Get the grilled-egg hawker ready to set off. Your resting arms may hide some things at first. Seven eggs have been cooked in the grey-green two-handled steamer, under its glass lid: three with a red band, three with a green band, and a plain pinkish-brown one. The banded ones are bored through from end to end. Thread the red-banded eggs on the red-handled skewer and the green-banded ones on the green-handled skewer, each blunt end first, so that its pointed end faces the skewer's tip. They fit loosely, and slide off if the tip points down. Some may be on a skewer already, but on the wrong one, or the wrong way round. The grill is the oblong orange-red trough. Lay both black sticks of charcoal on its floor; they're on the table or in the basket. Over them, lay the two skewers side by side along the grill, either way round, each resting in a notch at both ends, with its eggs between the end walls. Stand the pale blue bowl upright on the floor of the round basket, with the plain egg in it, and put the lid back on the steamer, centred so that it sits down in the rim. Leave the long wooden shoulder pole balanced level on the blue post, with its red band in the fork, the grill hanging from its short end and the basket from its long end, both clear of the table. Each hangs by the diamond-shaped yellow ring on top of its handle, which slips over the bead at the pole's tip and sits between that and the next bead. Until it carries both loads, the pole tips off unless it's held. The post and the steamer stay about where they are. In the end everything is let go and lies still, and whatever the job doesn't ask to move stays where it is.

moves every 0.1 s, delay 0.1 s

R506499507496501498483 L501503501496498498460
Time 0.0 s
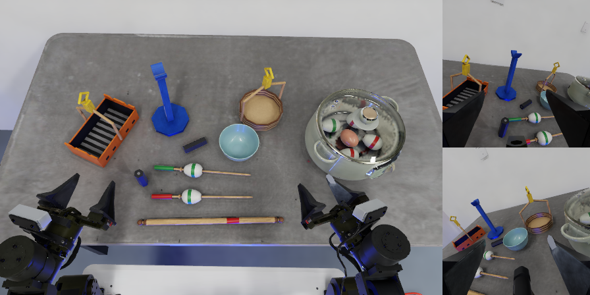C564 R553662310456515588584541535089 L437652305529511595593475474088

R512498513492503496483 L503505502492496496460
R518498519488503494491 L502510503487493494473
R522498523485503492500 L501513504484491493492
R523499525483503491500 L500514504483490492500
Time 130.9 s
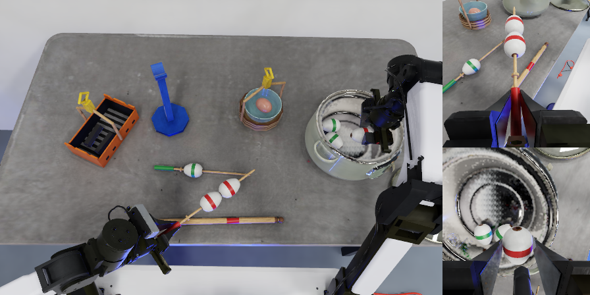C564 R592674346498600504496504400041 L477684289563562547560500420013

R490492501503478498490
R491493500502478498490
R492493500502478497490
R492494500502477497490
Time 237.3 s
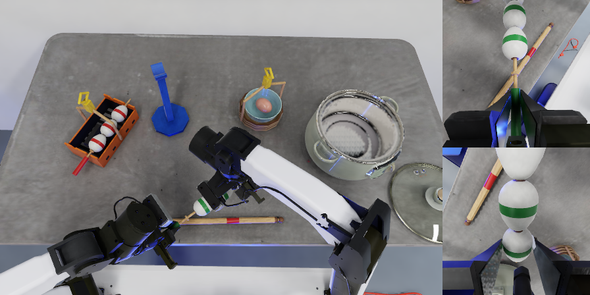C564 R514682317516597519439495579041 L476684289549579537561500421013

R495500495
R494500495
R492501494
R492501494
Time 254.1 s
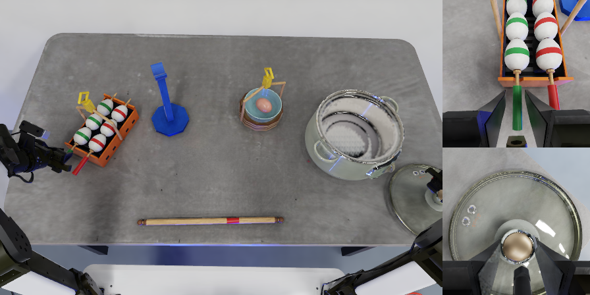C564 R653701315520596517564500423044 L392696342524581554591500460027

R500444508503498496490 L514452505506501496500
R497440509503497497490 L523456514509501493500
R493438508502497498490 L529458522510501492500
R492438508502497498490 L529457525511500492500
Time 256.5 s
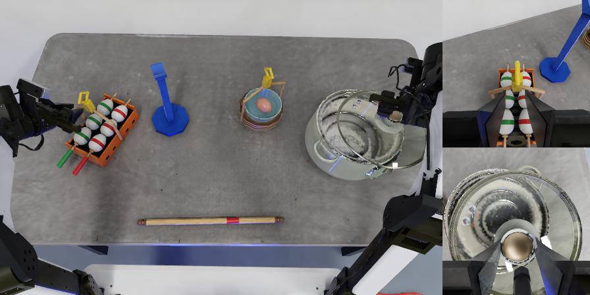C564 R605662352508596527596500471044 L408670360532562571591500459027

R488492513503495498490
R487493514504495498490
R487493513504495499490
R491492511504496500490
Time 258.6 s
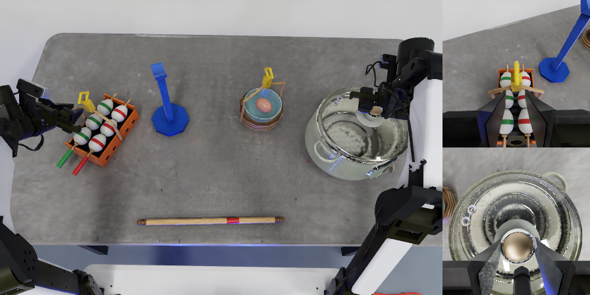C564 R597666358506596527598500479044 L409669359533562571591500458027

R501491504504499499490
R500491504504499499490
R500491504504500499490
R501491504504500499490
R501491504504500500490
R501491504504499500490
R502491504504499499490
R501491503504500499490
R501491503504500499490
R501498505504500499490 L504505506500500499509
R502503507504499499490 L507510512500500499509
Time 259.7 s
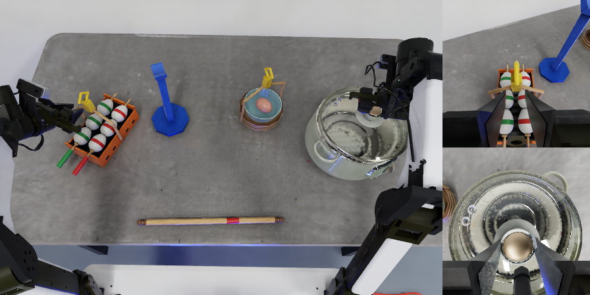C564 R597667358506596526598500479044 L409669360533562571591499459031

R502504508505499499490 L508513515500500500505
R502501507505500499490 L505512514
R501499503504500499490 L503510512
R501498501503500500490 L502508510
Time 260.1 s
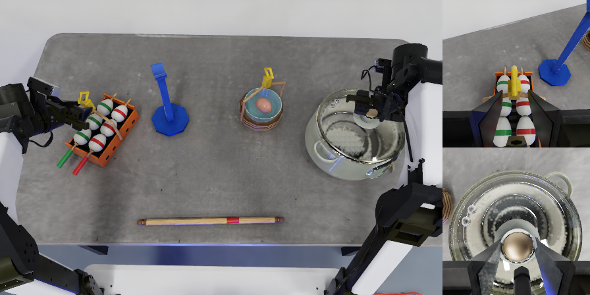C564 R597671359506596528598500480044 L412674364534562571591498458036

R501499501 L502507509
R501499501 L501507508
R501498502 L501506507
R500501501 L500504504
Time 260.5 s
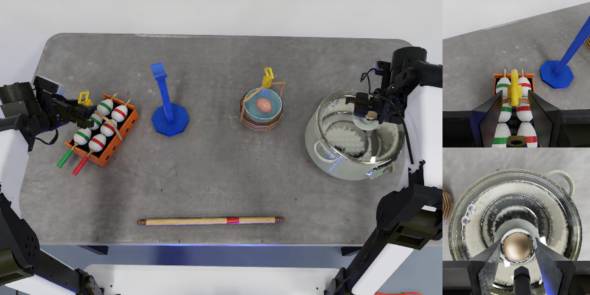C564 R597672359506596529598500480044 L413675367534562571591499458036

R500503501 L499502502
R500504500 L498502502
R500504500 L499502502
R500504500 L499502502
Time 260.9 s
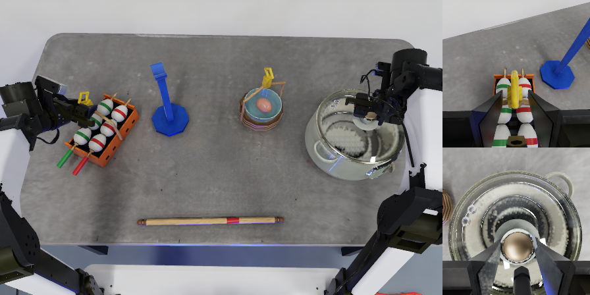C564 R597672359506595531598500480044 L413676367534562571591499458036

R500504500 L499502501
R500503500 L498502501
R500504500 L499502501
R500504500 L499502501
R500504500 L499502502
R500503500 L498502502
R500504499 L499502501
R500503499 L499503501
R500503499 L499502501
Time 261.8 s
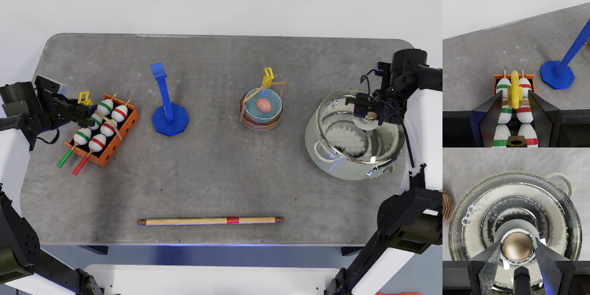C564 R597672359506595531598500480044 L413676367534562571591499458036

R500503499 L498501502
R500503499 L499502502
R500503499 L499502501
R500503499 L499503501
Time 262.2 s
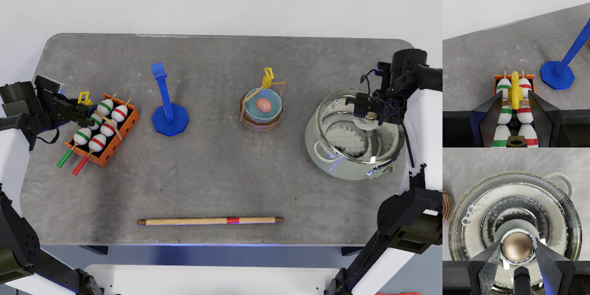C564 R597672359506595531598500480044 L413676367534562571591499458036

R500503499 L499503501
R500504499 L499503501
R500503500 L499502501
R500503500 L499502501
R500503499 L499502501
R500503499 L499502501
R500503499499500500528 L499502501500499501464
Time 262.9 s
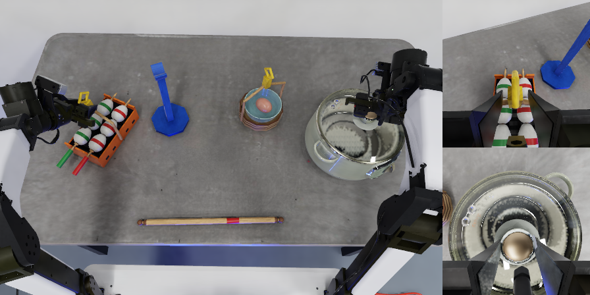C564 R597672359506595531598500480044 L413676367533562571591499458036

R500503499499500500528 L499502501500499501464
R500502500499500500524 L499501501500500500480
R500499500500500500506 L500501501500500500483
R500497500 L500501501500500500483
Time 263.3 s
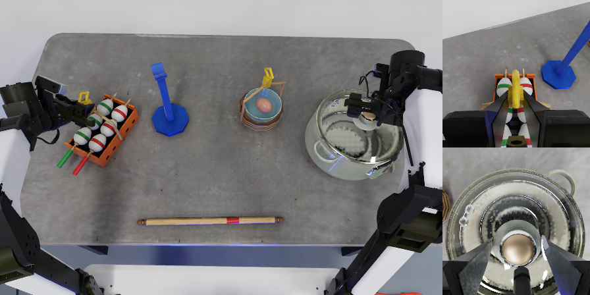C564 R597674359506595530598500480071 L413676367533562571591499459018

R500497499 L500501501500500500483
R500497499
R499490497 L500494503502499500490
R499483495 L501488505504498500490
R499475493 L505488505504494500490
R498471491 L508487506504490500490
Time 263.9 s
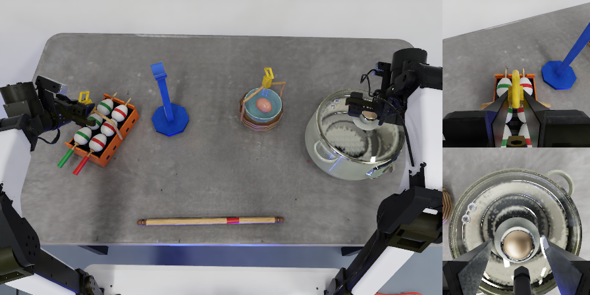C564 R597669358506595530598500480071 L413676368531562572592499462018

R498476492 L510487506504488500490
R499482493 L510487506505487500490
R499489495 L510487506505486499490
R500494497 L510487506505486499490
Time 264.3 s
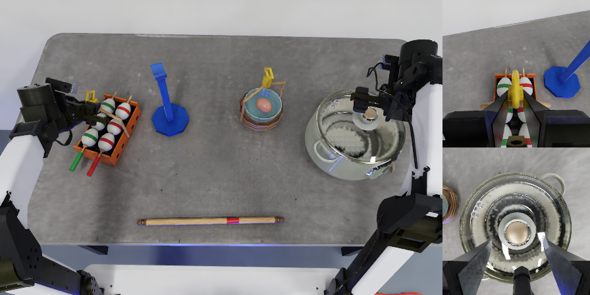C564 R596664356506595530598500479071 L417676368520563575597500475018

R500496499 L510487507505486499490
R500495500 L509487507505486499490
R500495500 L509487506505486499490
R500495499 L509487506504485499490
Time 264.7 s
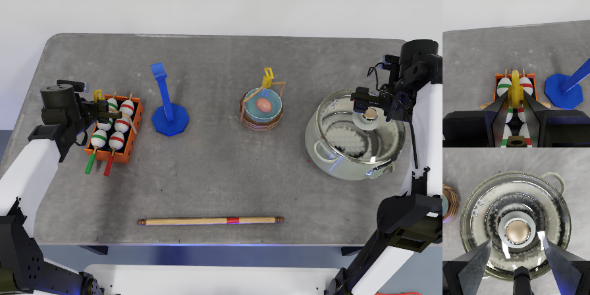C564 R596663356506595529598500479071 L422676369505562578600500493018

R500496499 L509487506504485499490
R500496499 L509487506505485499490
R500495500 L508487506505485499490
R500495500 L508487506505485499490
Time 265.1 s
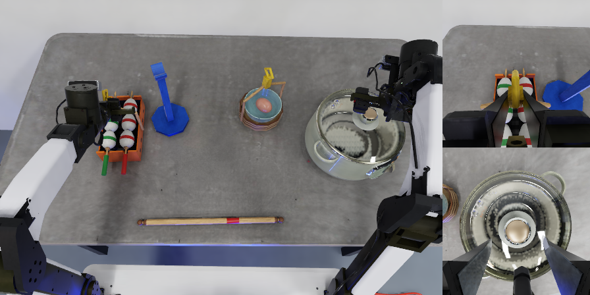C564 R596664356506595529598500479071 L426676369494563578600500508018

R500495500 L508488505505484499490
R500495500 L507488505505484499490
R500495500 L507487505504484499490
R500495500 L506488505504485499490
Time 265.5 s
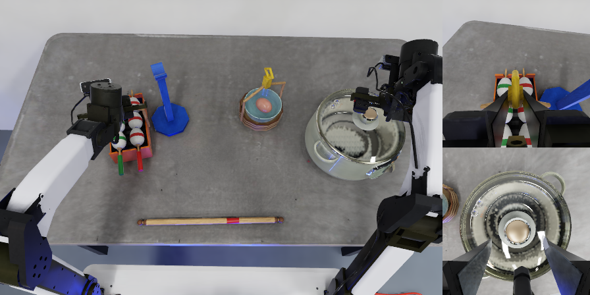C564 R596663356506595529598500479071 L431676370480563576597500525018

R500495499 L503488504505489499490
R500495499 L499491503504492500490
R500496499 L499493502503493500490
R500496499 L498494501503494500490
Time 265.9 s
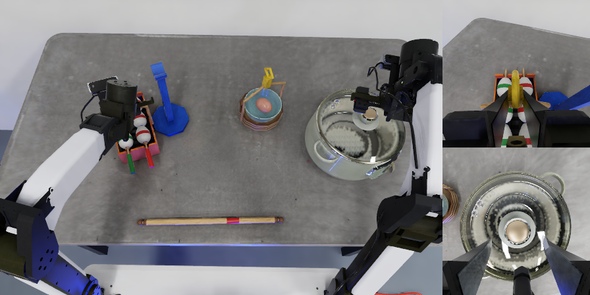C564 R596663356506595529598500479071 L433676370472563573593500535018

R500496500 L497497500502496500490
R500496499 L497499500501497500490
R500496499 L497501500
R500497499 L497501500
R500496499 L498500500
R500496500 L498500500
R500496500 L497500500
R500496500 L497501500
R500496500 L498501500
R500496500 L498500500
R500497499 L498500500
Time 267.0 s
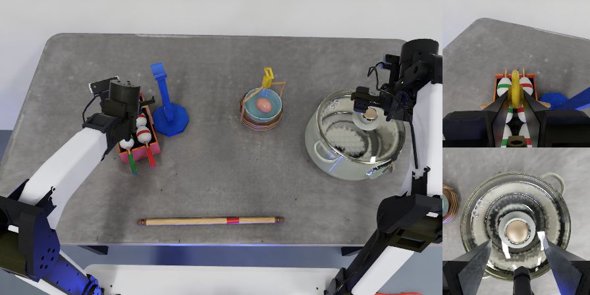C564 R596663356506595530598500479071 L433676370471562573593500537018

R500497499 L498501500
R500497499 L497501500
R500496500 L497500500
R500496500 L498500500
R500496500 L498501500
R500497499 L498501500
R500497499 L498500500
R500498499 L497500500500498500519
R500498499 L497500500500498500519
R500497500 L498501499500498501515
R500497500 L497501499
R500497500 L497501499
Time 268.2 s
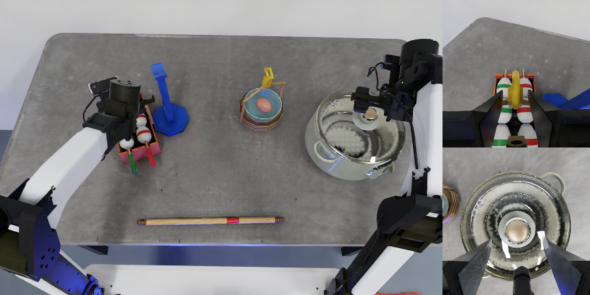C564 R596663356506595530598500479071 L433676370471562573592499538036

R500497500 L497500499
R500497500 L497500499
R500497500 L501493490
R500497500 L505486481
R500497500 L513484474499503502500
L517488471498506503500
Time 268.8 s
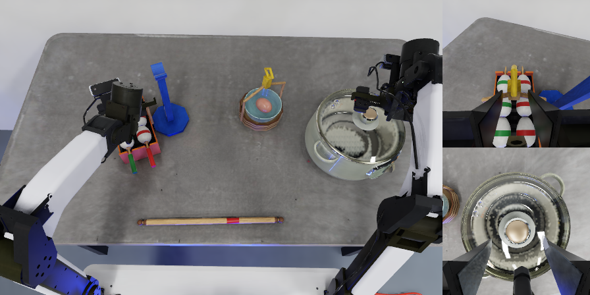C564 R596663356506595530598500479071 L435673366472562573593499537036

L517492474497507503500
L520499478496511504500
L524506479495515505500
L518506485496511504500
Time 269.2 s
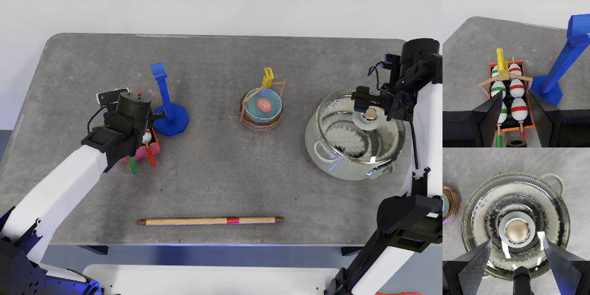C564 R596662356506595530598500479071 L445672356481565574597503523036

L519505486496512504500
L524507483496515505500
L518506486497512504500
L518505486496513504500
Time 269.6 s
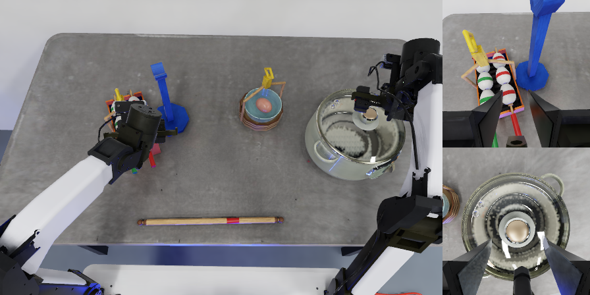C564 R596662356506595530598500479071 L453674351489568573599507508036

L523506483496516504500
L518505487497512503500
L519506487497512504500
L524507483496515505500
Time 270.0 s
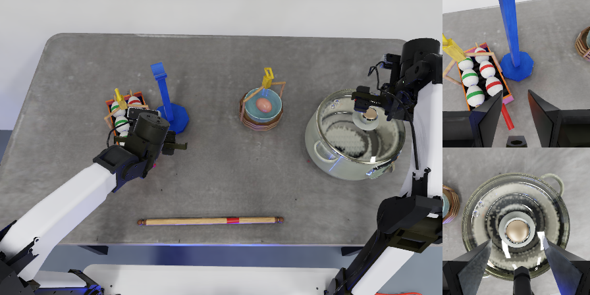C564 R596662356506595530598500479071 L461677346500571570599510490036

L518505486497512504500
L518505486497512504500
L523507483496515504500
L518506486496512503500
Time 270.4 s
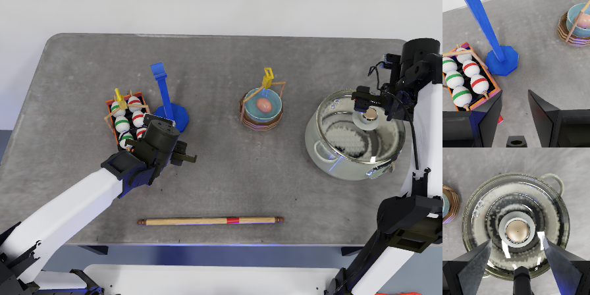C564 R596662356506595530598500479071 L469679341508574566596512475036

L518507486496513504500
L524508482496516505500
L519506486497512503500
L518507486497512503500
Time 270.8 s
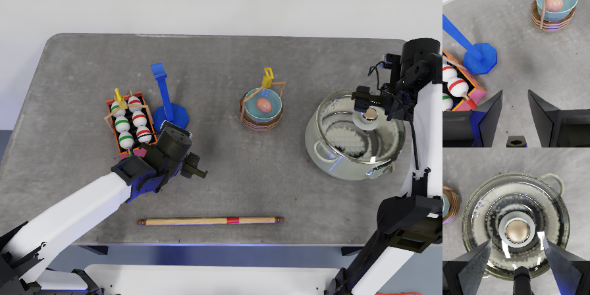C564 R596662356506595530598500479071 L478682335517578560589513457036

L523508483496515504500
L519507486497513503500
L518507486497513504500
L523508483496516505500
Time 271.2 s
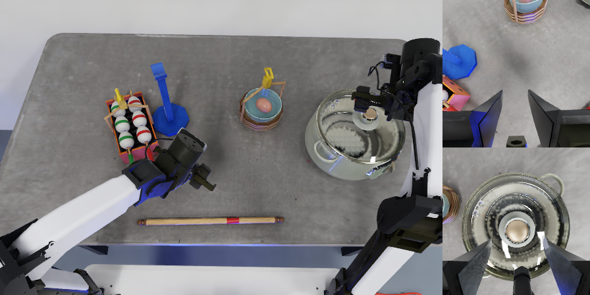C564 R596662356506595530598500479071 L486684330524581553581513443036

L518506486497512503500
L518507485497513503500
L524508483496516504500
L518507486497513503500
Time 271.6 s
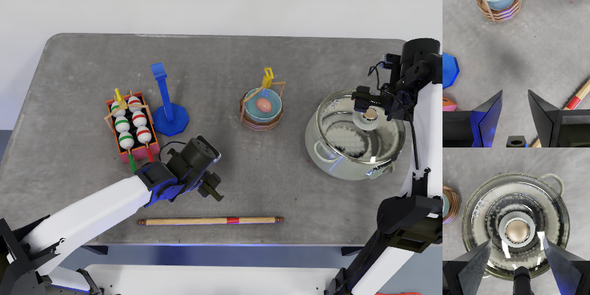C564 R596662356506595530598500479071 L494687324529585544570513429036

L518507485497513504500
L523508482496516504500
L518507485497512503500
L517507485497513504500
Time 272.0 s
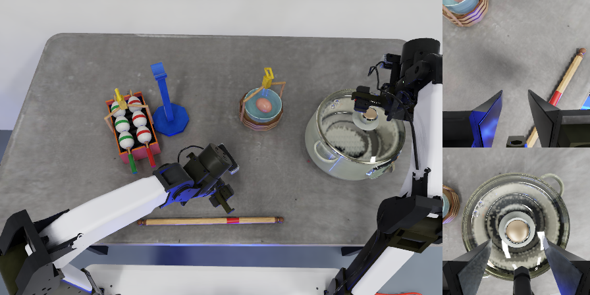C564 R596662356506595530598500479071 L503690318534588534556511418036

L523508483496516504500
L517507485496513503500
L517508484496513503500
L523508482496516504500
